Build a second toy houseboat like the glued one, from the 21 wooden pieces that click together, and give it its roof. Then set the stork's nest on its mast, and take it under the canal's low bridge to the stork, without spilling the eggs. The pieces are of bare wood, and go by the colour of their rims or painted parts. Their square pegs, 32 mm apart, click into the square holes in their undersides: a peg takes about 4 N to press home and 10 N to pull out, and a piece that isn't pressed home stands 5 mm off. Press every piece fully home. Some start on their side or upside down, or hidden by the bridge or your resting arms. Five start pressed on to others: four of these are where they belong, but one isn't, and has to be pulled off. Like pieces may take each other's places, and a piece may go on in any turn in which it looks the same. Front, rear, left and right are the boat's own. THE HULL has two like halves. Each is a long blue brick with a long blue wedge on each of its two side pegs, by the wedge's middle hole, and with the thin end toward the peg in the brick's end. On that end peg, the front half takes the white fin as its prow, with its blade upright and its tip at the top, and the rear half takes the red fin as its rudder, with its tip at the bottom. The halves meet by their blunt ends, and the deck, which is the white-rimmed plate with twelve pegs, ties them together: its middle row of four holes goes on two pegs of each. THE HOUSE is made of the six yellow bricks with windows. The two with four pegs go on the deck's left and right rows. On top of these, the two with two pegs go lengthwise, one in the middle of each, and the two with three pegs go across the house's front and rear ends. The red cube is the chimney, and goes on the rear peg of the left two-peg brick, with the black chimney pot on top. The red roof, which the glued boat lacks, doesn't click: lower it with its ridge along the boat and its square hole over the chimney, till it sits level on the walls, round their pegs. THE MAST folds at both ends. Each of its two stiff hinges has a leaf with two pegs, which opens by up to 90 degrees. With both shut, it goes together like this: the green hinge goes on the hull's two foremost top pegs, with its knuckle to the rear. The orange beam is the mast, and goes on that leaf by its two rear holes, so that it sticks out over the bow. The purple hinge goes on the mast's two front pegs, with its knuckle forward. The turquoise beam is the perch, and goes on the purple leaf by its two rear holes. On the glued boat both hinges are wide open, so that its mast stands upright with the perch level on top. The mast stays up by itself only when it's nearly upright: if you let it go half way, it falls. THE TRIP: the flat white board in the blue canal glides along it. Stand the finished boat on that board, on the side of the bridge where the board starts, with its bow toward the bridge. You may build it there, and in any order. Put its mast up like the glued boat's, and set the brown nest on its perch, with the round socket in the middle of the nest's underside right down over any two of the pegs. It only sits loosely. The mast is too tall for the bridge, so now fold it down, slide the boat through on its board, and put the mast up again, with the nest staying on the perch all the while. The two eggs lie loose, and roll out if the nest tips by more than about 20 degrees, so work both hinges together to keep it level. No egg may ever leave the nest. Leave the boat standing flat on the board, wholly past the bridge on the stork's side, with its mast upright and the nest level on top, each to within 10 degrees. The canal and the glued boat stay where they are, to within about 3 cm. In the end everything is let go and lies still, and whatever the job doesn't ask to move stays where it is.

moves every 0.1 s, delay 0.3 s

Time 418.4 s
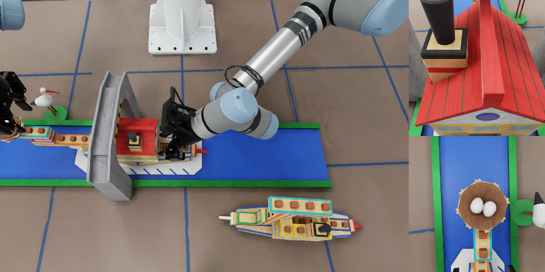C564 R400646325501600501499499600057 L477682327437578500500500600058

L497500500
hold
hold
hold
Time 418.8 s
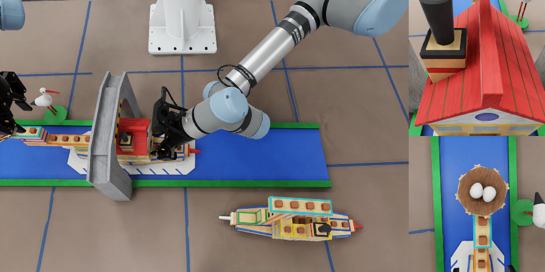C564 R400646325501600501499499600057 L473682327437578500500500600058

R498506501 L503495500
R496511501 L507490500
R490527502 L518476500
R485541503500501500500 L529464499
R484551504 L537449498
R484557504 L540437498
